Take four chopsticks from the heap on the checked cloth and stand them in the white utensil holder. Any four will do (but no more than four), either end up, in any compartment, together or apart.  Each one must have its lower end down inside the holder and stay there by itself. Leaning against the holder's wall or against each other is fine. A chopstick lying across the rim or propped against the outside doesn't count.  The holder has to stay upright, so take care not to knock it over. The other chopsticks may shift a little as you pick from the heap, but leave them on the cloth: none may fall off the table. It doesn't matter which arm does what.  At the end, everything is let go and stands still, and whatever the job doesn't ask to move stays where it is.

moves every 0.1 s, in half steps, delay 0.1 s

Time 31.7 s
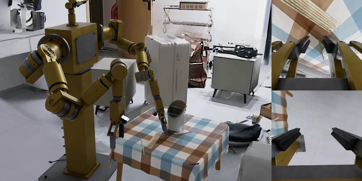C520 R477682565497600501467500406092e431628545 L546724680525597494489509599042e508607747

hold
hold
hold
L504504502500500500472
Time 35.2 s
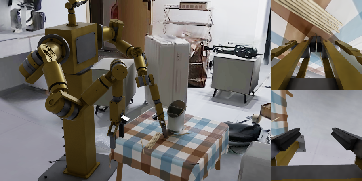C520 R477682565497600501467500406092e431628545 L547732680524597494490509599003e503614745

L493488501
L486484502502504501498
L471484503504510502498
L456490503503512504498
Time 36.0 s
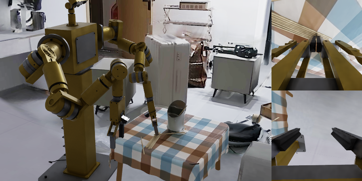C520 R477682565497600501467500406092e431628545 L532729683520598496501503600003e509607747

L458504503e496512500
L468510502
L484506501
L495504502
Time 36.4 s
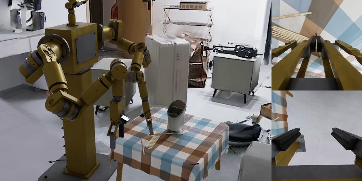C520 R477682565497600501467500406092e431628545 L525729683519598497504502600003e509607747

L499502502502500501514
L500502500502500501514
L499500497500500500511
hold
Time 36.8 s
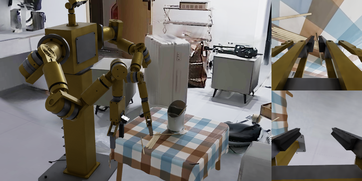C520 R477682565497600501467500406092e431628545 L525730683519598498504501600014e508608747

hold
hold
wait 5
L497502501498494508500
L495504502495486518500
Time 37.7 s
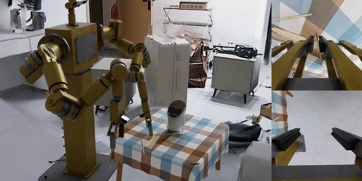C520 R477682565497600501467500406092e431628545 L524730683518598498504502600014e508608747

L492506503494482521500
L494508504495480522500
L496508503497484514500
L497508501498490508500
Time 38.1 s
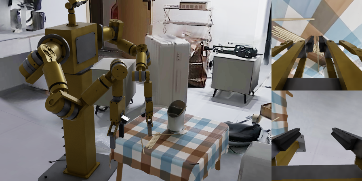C520 R477682565497600501467500406092e431628545 L522731683504600496491505600014e510610749

L497506501
hold
hold
hold
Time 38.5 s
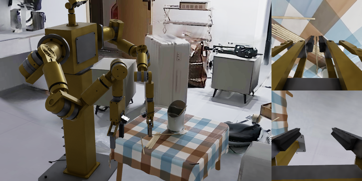C520 R477682565497600501467500406092e431628545 L522732683502600495488505599014e510611750

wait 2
L499500502500500500486
L500500500500500500486
L500500500500500500494
hold
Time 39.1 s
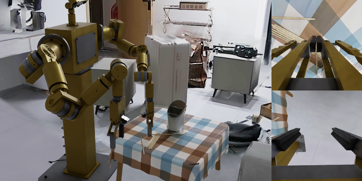C520 R477682565497600501467500406092e431628545 L522732684501600495488505599003e510612750

hold
hold
L500492500
L500484500
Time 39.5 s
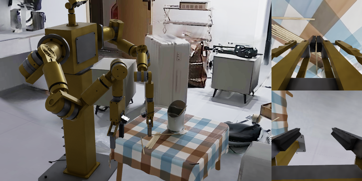C520 R477682565497600501467500406092e431628545 L521732684501600495488505599003e511611750

L501470498
L499456497
L502452496
L502454496
